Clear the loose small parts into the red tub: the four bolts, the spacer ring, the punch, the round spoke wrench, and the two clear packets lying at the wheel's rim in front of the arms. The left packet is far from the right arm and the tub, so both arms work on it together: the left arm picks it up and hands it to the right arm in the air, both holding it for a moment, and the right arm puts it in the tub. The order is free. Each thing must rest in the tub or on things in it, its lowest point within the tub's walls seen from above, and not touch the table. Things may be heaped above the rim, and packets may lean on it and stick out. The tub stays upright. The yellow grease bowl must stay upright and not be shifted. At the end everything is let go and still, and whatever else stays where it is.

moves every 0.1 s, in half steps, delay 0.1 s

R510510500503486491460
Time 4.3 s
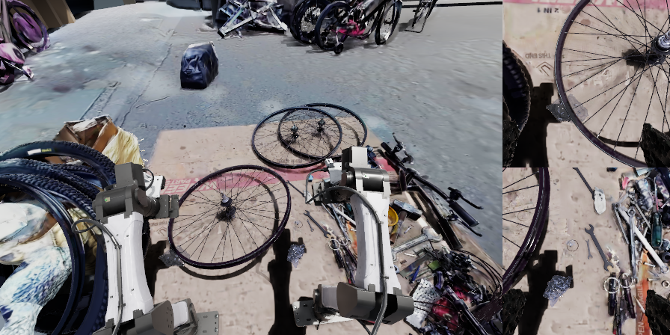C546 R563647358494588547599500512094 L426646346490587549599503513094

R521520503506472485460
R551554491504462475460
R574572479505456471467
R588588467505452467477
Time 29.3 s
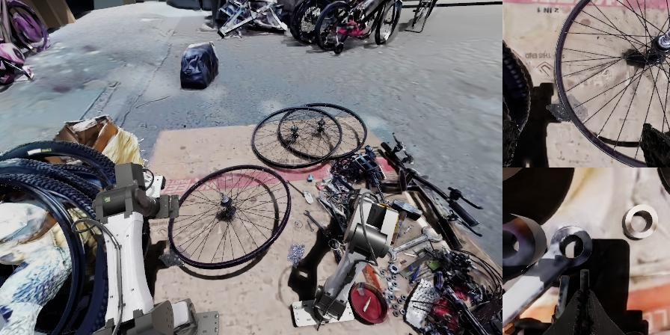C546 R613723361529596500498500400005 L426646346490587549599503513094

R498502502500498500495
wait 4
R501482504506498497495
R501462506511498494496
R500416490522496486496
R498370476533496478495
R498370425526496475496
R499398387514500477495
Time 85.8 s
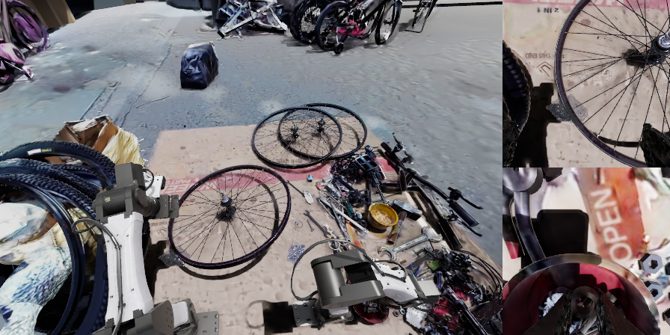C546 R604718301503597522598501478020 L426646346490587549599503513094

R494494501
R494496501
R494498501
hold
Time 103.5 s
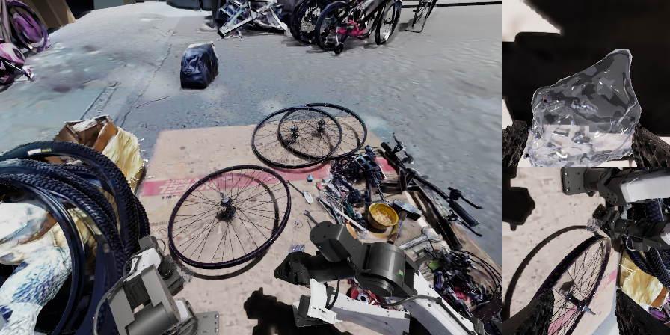C546 R517648295430571507428430494049 L420725314510600502434505575080

L513410467483506505500
L520398462474514513500
L524410447466542524500
L517428430461564533500
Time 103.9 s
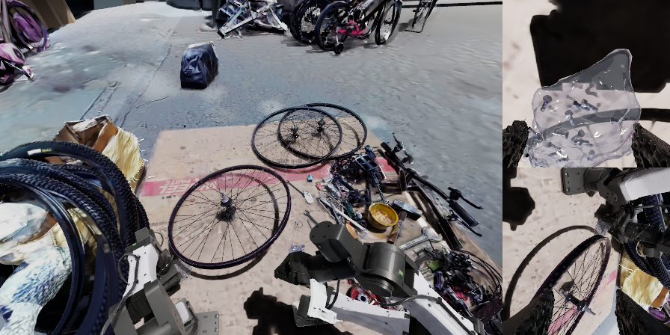C546 R517648295430571507428430494049 L421712316506600501438503578080

L504438418460582541500
L491436422461594545500
L483432438470606548500
L480430451473612547500
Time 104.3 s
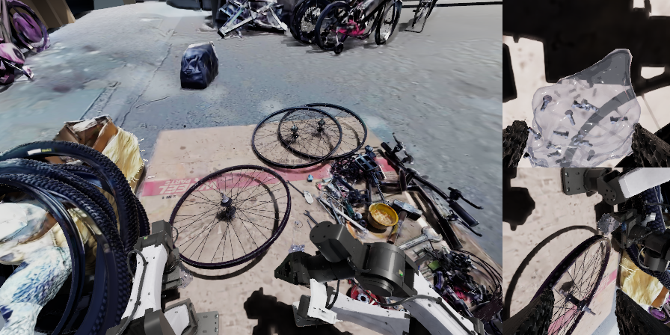C546 R517648295430571507428430494049 L425703311487599492474505597080

L485434462481618544500
L491436473484624539500
L504440485492628534500
L515442493497630529500
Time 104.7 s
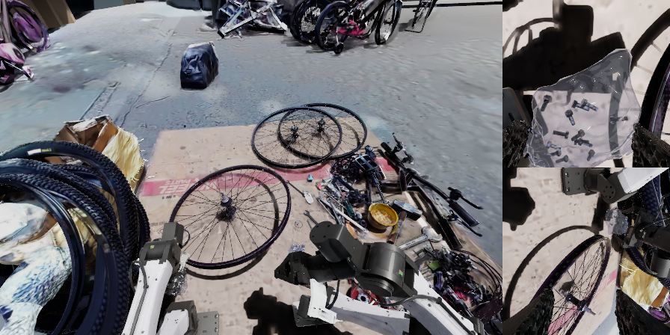C546 R517648295430571507428430494049 L427694309469595505533506594080

L535446500502630524500
L550450506507630517500
L572454506510630509500
L588456505512630500500
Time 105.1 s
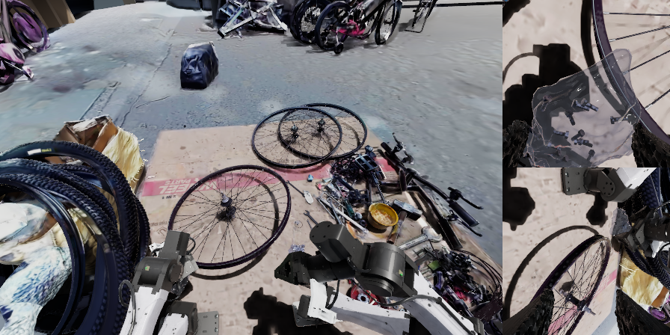C546 R517648295430571507428430494049 L435686311474591531584506555080

L608458502513630494500
L617456498516630489500
L631452492522628484500
L638446489527626477500
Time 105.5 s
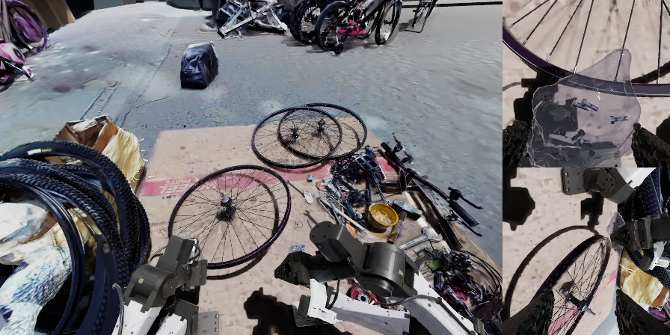C546 R517648295430571507428430494049 L452681311502591542600501493080

L650438485531626470500
L655430482534622464500
L664424472536620459500
L667422466535618458500
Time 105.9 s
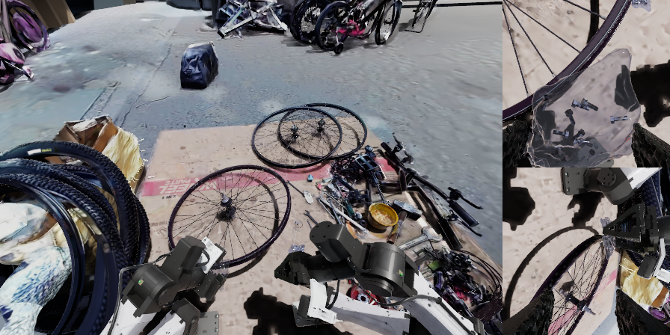C546 R517648295430571507428430494049 L473676305539585536575493434080

L652424462531604458500
L636424465529590457500
L603432474526566461500
L578440481523548466500
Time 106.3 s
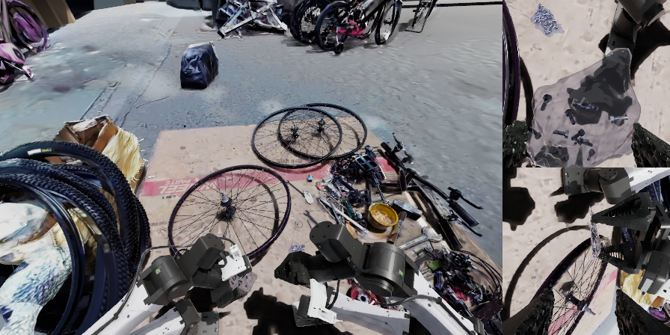C546 R517648295430571507428430494049 L494670297563576514531491405080

L549448492518530473500
L534454498514518477500
L525460504513510482500
L519464505511508484500
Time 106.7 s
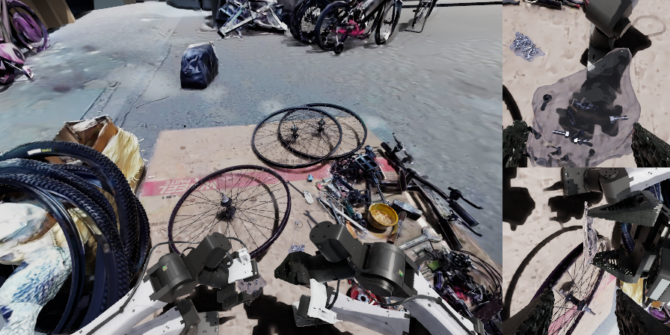C546 R517648295430571507428430494049 L499667295570571507518493402080

L519466503511506484500
L517468503511506484500
L515472504510504486500
L509480503507504491500
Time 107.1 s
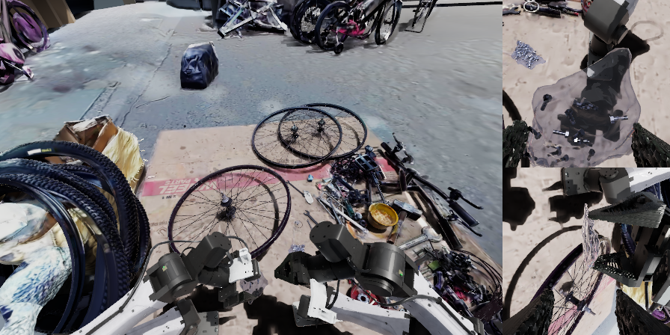C546 R517648295430571507428430494049 L501665295572569508516495401080

L506488501503502495500
L502494500
hold
hold
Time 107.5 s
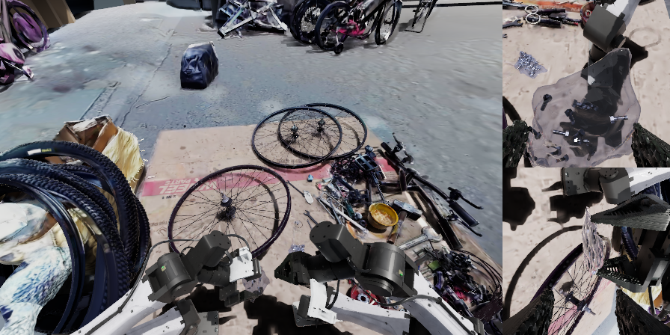C546 R517648295430571507428430494049 L502663296575566508514496401080

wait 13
R488498510501510504500
R473498523504518510500
R454512514502514510500
R440518504502510514500
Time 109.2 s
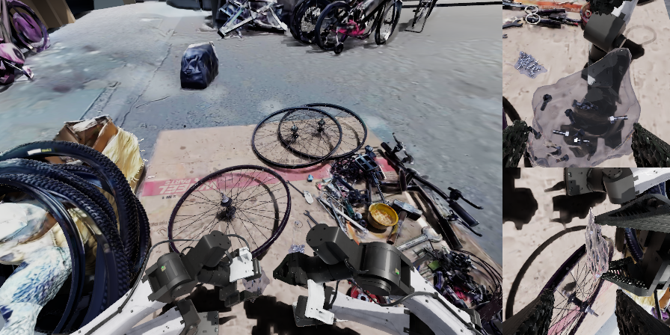C546 R515650296432573507427432495049 L502663296575566508514496401080

R439520498502504514500
R441518502503506516500
R451514508500508514500
R459514507500506510500
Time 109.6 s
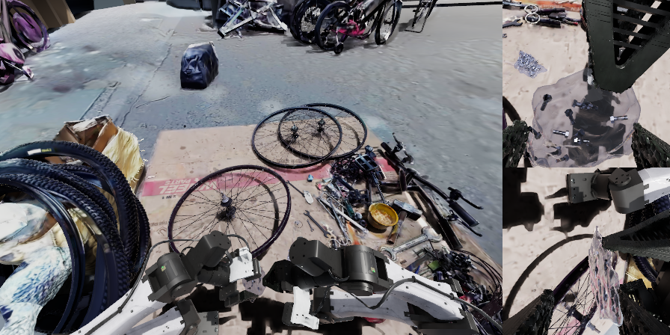C546 R509658293433574505426433494049 L502663296575566508514496401080

R470502505500504510500
R478494504501502508500
R485488505501502508460
R485486505501502508460
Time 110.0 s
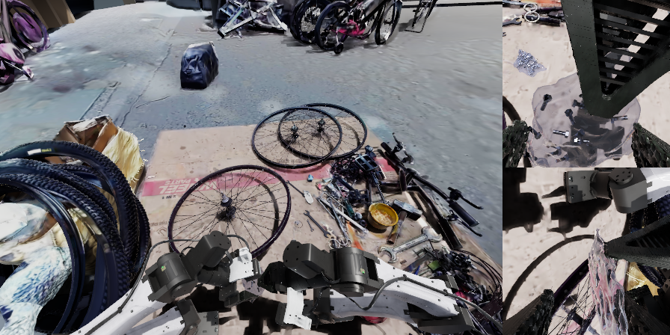C546 R505661294432573505427432494040 L502663295574567508514496401080

R492494501499502504470
R494494501499502504490
R494494501
R494494501
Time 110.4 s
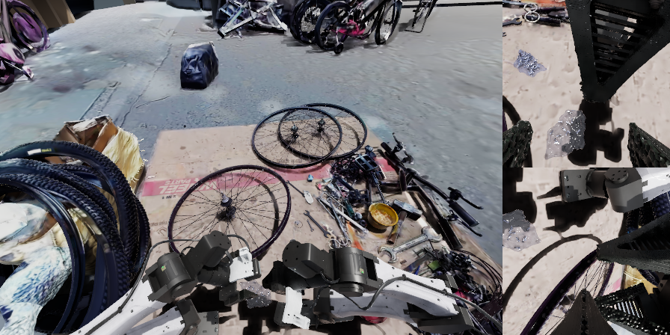C546 R505660294431573505427432494000 L502663295574566508514496401074

R494494501
R494494501
R496494501
hold
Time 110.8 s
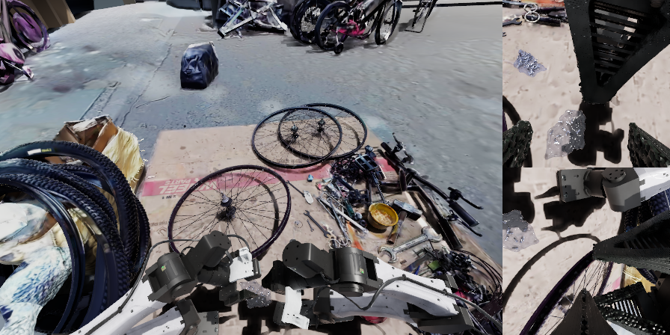C546 R504660294431572506428431495000 L502663295574566508514496401074

hold
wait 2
R528504495499502494500
R555508491496502487500
R590486483496502490540
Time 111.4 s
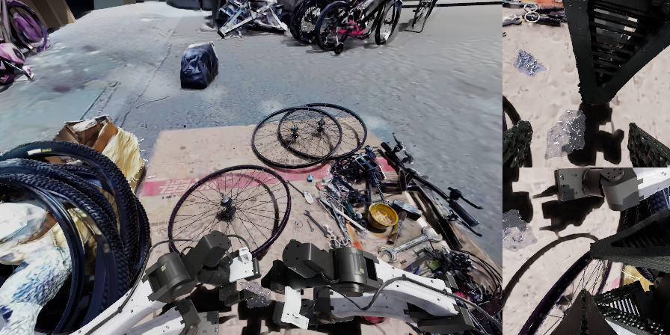C546 R505660294430572506428431495000 L502663295574566508514496401074

R615464474495500495540
R610446465496490503528 L502516500509510505520
R596450457497482505505 L504532499518522511520
R567474477498492498500 L508570499532544523511
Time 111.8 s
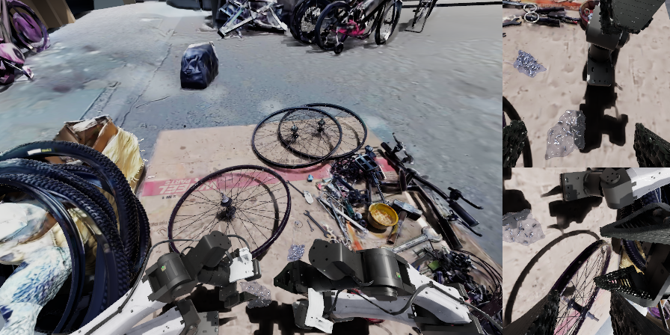C546 R517652292427568507431427496042 L502663295574566507512497401088

R545486492497504496500 L510606500542560535500
R532492499498506498500 L512646502546578547500
R525492492 L511662502551588550500
R522496484498494498500 L505664507549592549500
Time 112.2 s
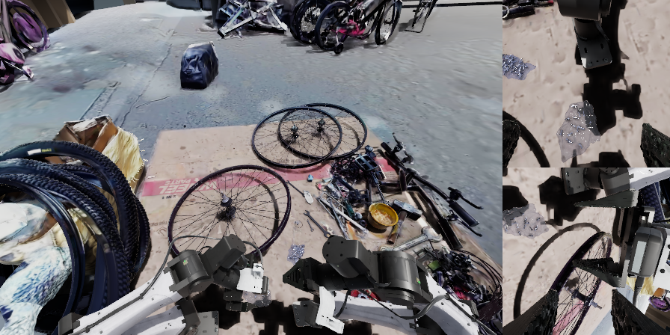C546 R521650293428568511431427499043 L505678294564577498481513403093

R521496482498492500500 L500664510546592547500
R521494480498492500500 L488650522540576542500
R519494481498492500500 L479640532533562541500
R515494483498492500500 L468616540527538538500
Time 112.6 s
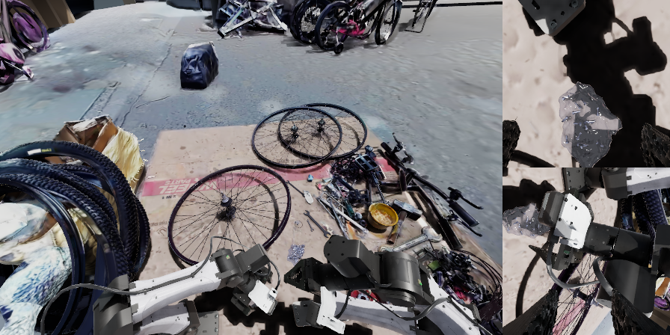C546 R522650293428568510431427500043 L506703294540591491440518422093

R510500490 L463598543522520535500
R505502495 L459572535517508530500
L458558527512502524500
L460540515507502519500
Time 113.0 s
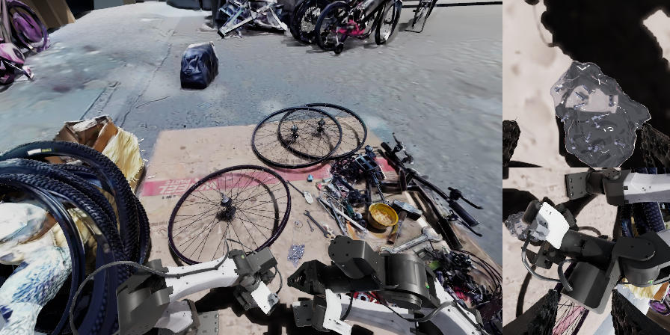C546 R524649291428569508431428498043 L505715300528596497430518431093

L460532505503500518500
L461526498499500516500
L463526494497500517500
L462526492497500517500
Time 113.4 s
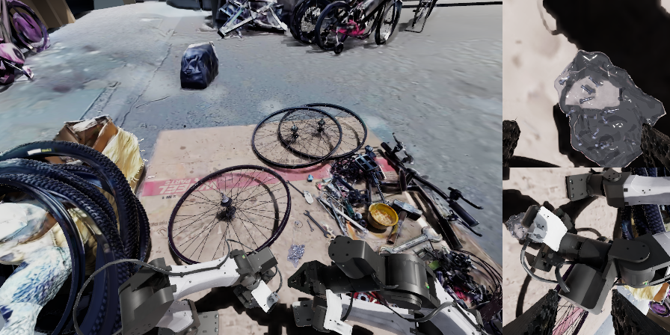C546 R524649291428569507431428498043 L504716302527596501430520432093

L462526492495500517500
L464522494496500515500
L475514494496502511500
L483508495497502507500
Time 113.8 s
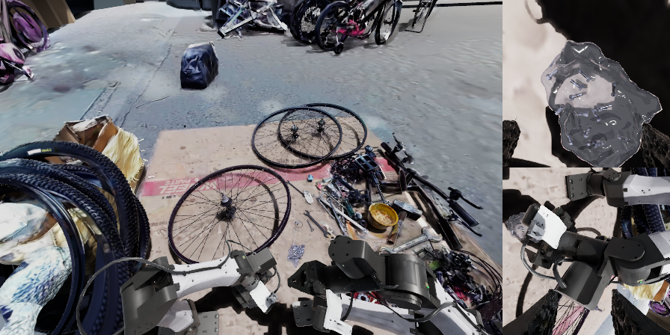C546 R524649291428569508431428498043 L502719302523597501429517432093

L489504494
L491502493
L493502495
L495500497
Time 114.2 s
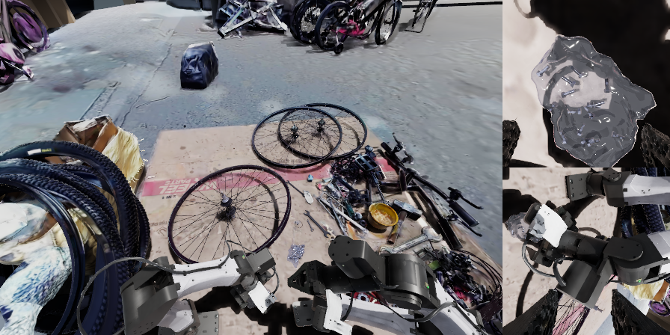C546 R524649291428569508431428498043 L500719302521598500428515432093

hold
hold
hold
hold
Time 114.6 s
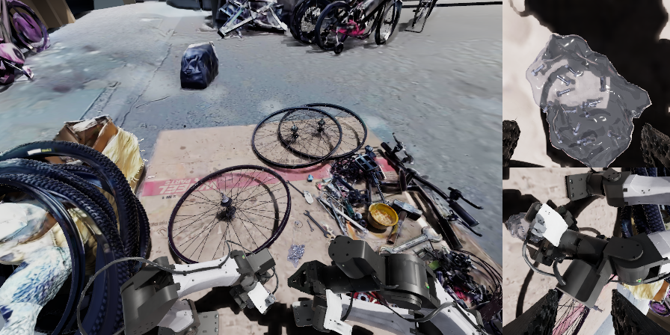C546 R524649291428569508431428498043 L500719302520598499428514432093

hold
L497506496497502505500
L494514491495504509500
L495522493494504511500
L499524496494502511500
L504522499494502511500
L508520501495502509500
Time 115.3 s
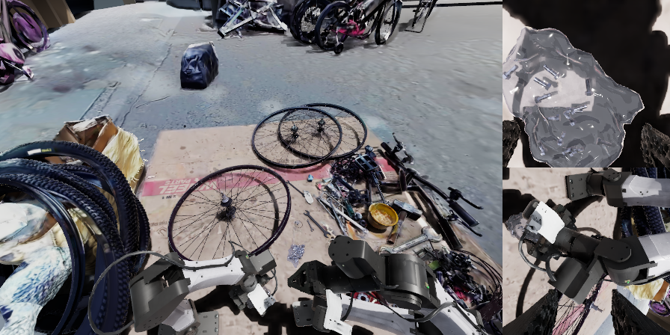C546 R524649291428569508431428498043 L497724300512599495427506432093

L515506504
L515502504
L511502502
L511502502
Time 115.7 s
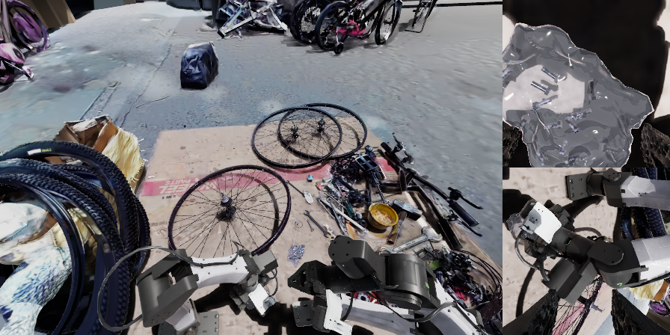C546 R524649291428569508431428498043 L497725300510599493426503432093

L511502504
L511502504
L511502504
L511502502
L511502502500502500479
L511502502500502500479
L508502501500502500488
L506502501500500500494
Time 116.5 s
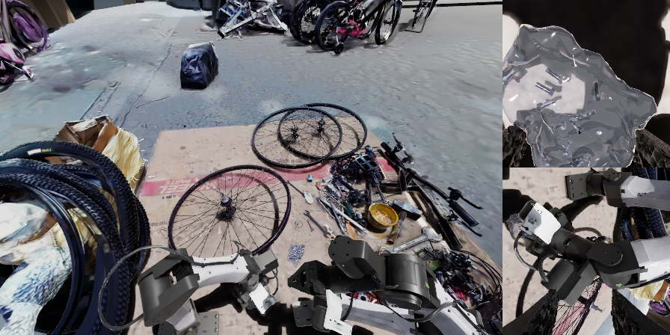C546 R524649291428569508431428498043 L498725301510599494426503432079

L506502501500500500494
L506502501500500500494
L506502501500500500504
L506502501
L506502501
L506502501
L506502501
L506502501
L506502501
L506502501
L507486495503500491500
L506472489506500487500
L510444474504502475500
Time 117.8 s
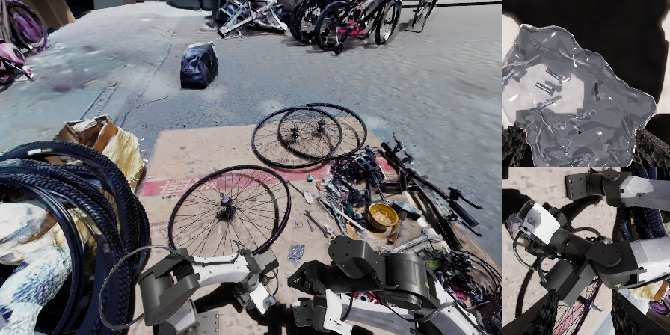C546 R524649291428569508431427498043 L497725300509599493426503432078

L518418462500502465500
L525382457492492453500
L526362447479482447500
L519342454472466442500
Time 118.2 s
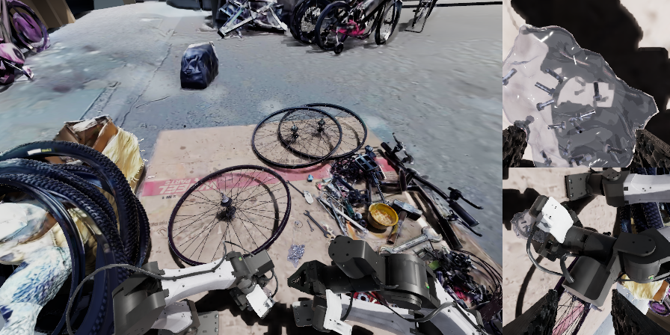C546 R524649291428569508431427498043 L500713298526597497428517433078

L518326464467454437500
L515314481465444435500
L512312486464440433500
R492494503502496498500 L506332489465448439500
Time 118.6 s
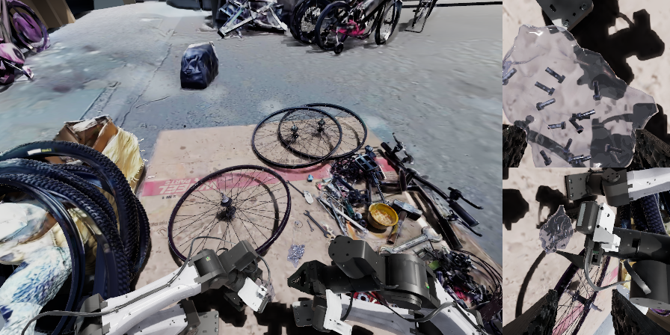C546 R524649291428569508431427498043 L501689295553585497452528417078

R485490507504494497500 L504350489468456445500
R472484513503492495500 L507382491474470456500
R462484515501488492500 L508406488482480463500
R465488506499484492500 L510430488489490471500
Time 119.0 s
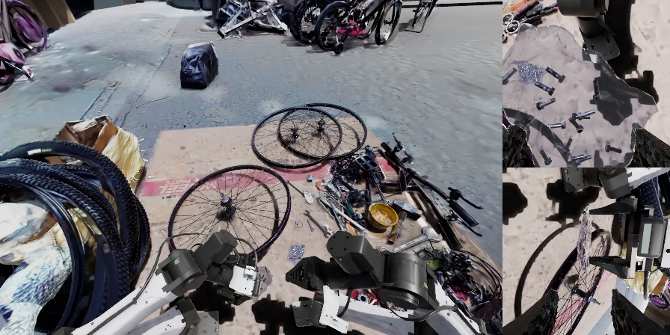C546 R522647294428569512431428499043 L501671296569572503479524405078

R471492497499482494500 L508444488496496476500
R484496489500484498500 L510450490501500480500
R492496487500488500500 L511450492503500479500
R494498487498488500500 L511450494503502479500
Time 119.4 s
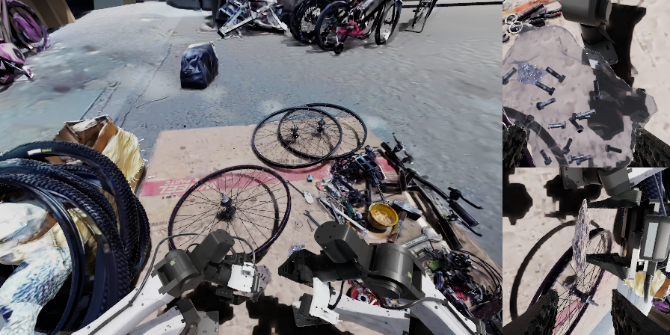C546 R518645296430571511428430498043 L501670296571571503483520404078

R496500489498490498500 L511450494505502479500
R496502489498490498500 L511458496505502481500
R496502489498490498500 L510472498504502487500
R496504490498492498500 L509484503503502491500
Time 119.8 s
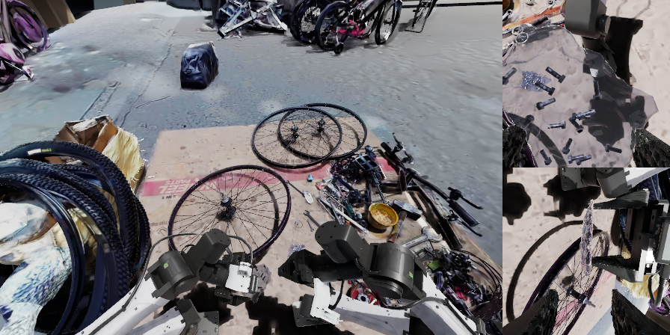C546 R518645296430571510429430496043 L501665295575566503484522404078

R499504492498494498500 L509490505
R501504494 L507494505
R501504496 L505498505
R502504498 L503500504
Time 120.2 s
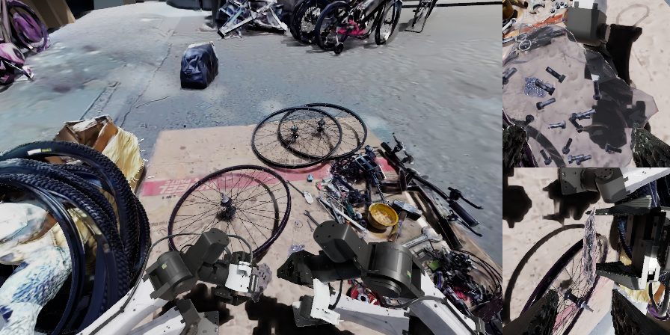C546 R517645295429571507429430494043 L502663295577564503484523404078

R502504500
R502504500
R502504500
R502504500
R502504500
R502504500
R502504500
R502504500
R502504500
R502504500
R502504500
R502504500
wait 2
R490502510500508502500
R479500518503514506500
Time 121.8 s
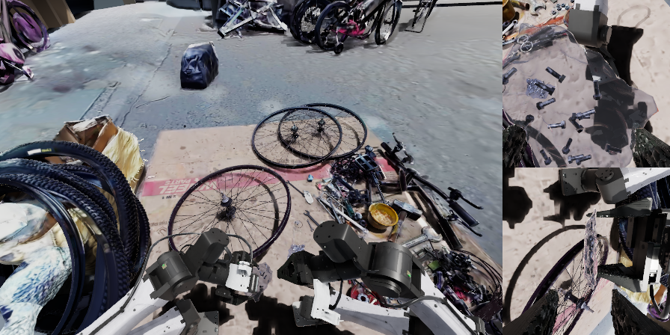C546 R518645294430571507429430494043 L502663295578563503485523404078

R464510516503512506495
R450514517504512510495
R442516518504510511500
R439518521504510513500
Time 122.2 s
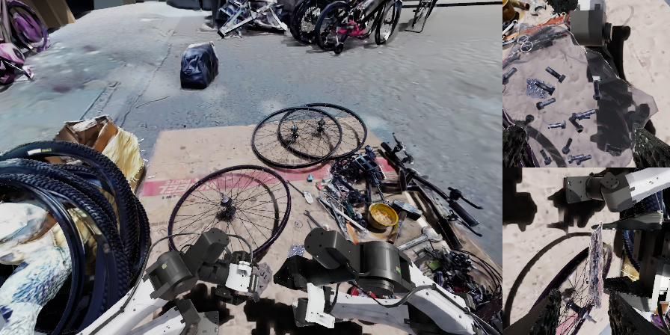C546 R514650293432573503427432494039 L502663295578563503485523404078

R439518522506512513500
R439522521506510513500
R448520519506508509500
R457518519503508508500
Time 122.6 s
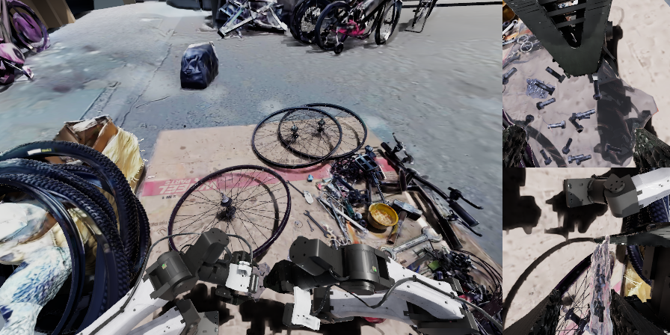C546 R508657292433574502426433494039 L502663295578563503485523404078

R466502516504508510500
R474494515504508511500
R480490514506508511481
R482488513506508511481
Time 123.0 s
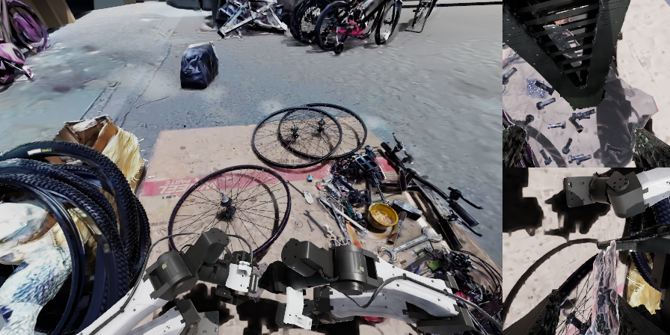C546 R505659293433574502426433494034 L502663295578563503485523404078

R488492514505508507490
R494498515503508504500
R496498513503506504500
R498498511503506504500
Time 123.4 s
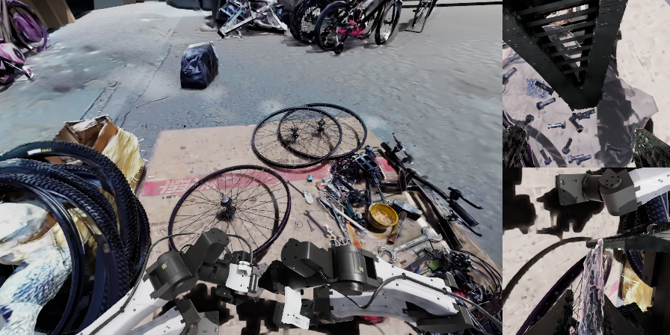C546 R504658293431572504428431494020 L502663295577563503485524404078

R497498507503504504480
R499496504502502502480
R507502503502502498493
R507504503502502498494
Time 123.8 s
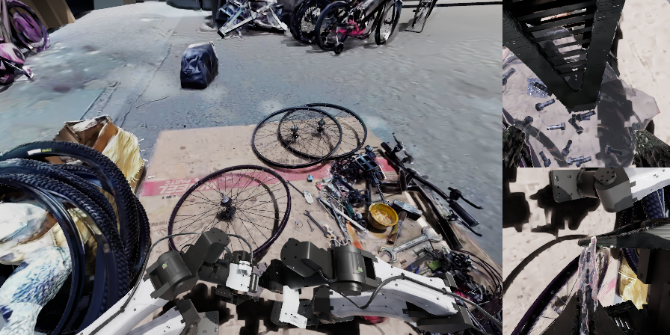C546 R502658294429570505430429494006 L502663295577563504485524404078

R507504503502502498494
R507504503502502498494
R507504503
R507504503
R507504503
R505504503
R504504501
R504504501 L498502498
R504504501 L497502496
R505504503 L497502496
R504504501 L497502496
R504504501 L497504496
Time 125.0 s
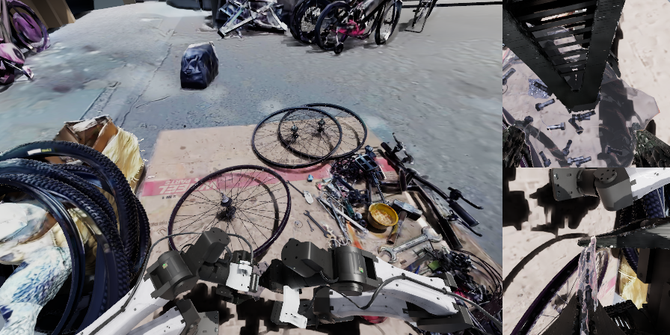C546 R503658294429570506430429494006 L502663296578563504485525404078

L497502496
L497502496
L497504496
L497502496
L497502496498500502517
L497502496498500502517
L500502498498500500511
R485486492495494509495 L505496503
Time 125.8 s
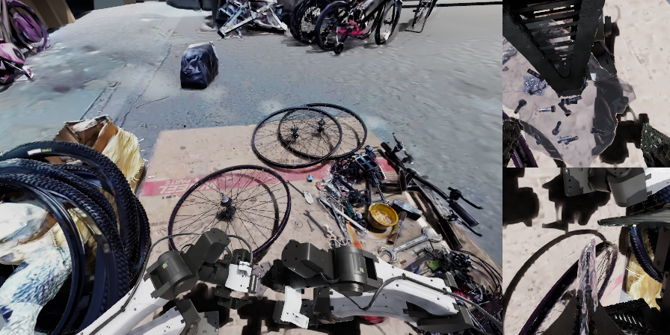C546 R505660296433574509426433495006 L501664294576565502484522404093

R480480489496494511495 L507492507
R480480489496492511495 L508494509506498497500
R480482487496492511495 L489490508508492497500
R482482487496492511495 L471486511512484498500
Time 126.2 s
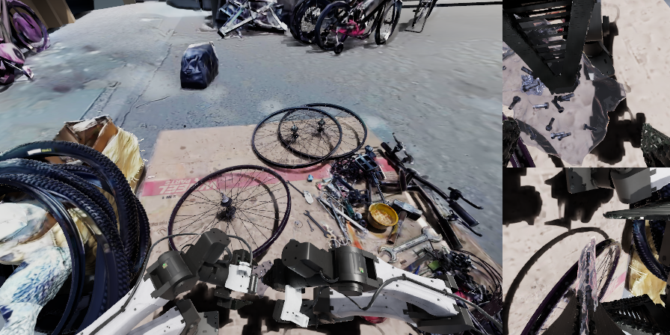C546 R506660296434574510425434496006 L501664294576565501484521404093

R510486490494498503495 L447476511518476497500
R541494493491504495495 L429476512520468499500
R579508513482534487495 L434482515516468501500
R611522530472564478495 L445490513513472504500
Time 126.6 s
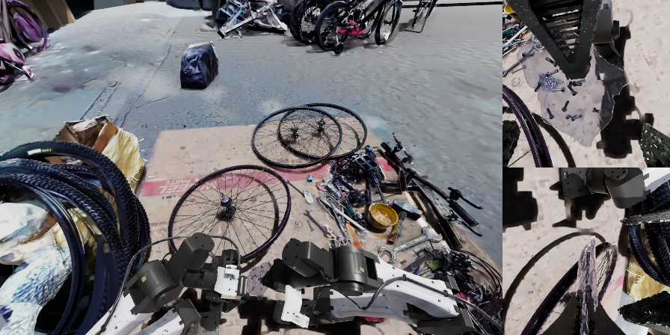C546 R506660296433574508426433499006 L495659294580559514494530405093

R635538542463594474495 L466502514505482507500
R650550548460614470495 L480512514501488508500
R652556547462626470495 L486510511503490508500
R653556541467630471495 L491508506503494506500
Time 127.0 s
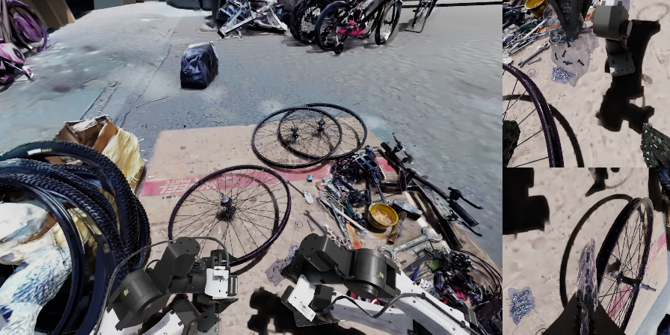C546 R522664304445580523432441543006 L490657295578558522502533406093

R651554529469634475495 L491506508505496505500
R650554523473638474495 L491506508503494506500
R643556508474636476495 L493506507503496504500
R640556501476638478495 L495504505
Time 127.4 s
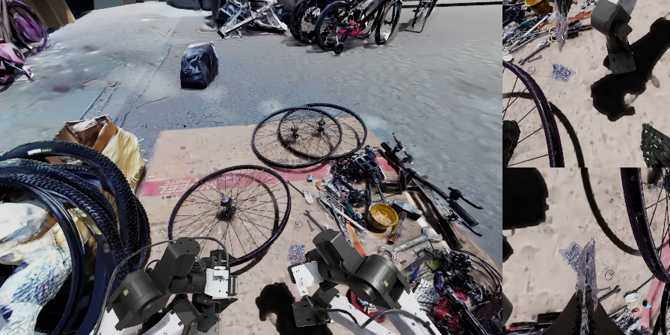C546 R541669312472587540475453585006 L490658295577559523503533406093

R638552491480640479495 L497502505
R635546481482640479495
R629542470482640479495
R626540463482642479495
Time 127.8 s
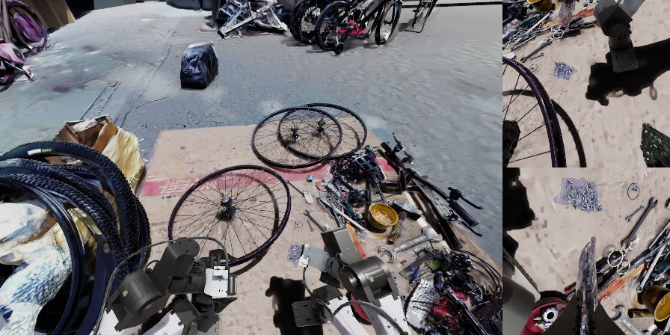C546 R559676315506591540538461584006 L489658296577559524503534406093

R619540458482640477495
R616538454484640474495
R612532453487638470495
R610528455492640467495
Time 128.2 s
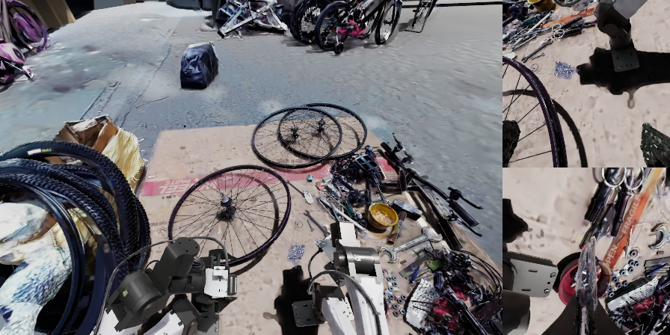C546 R576683310533593516583463541006 L489658296577559524503534406093

R602526456495630460495
R598526453495622458495
R585522453495606456495
R577516452495596456495
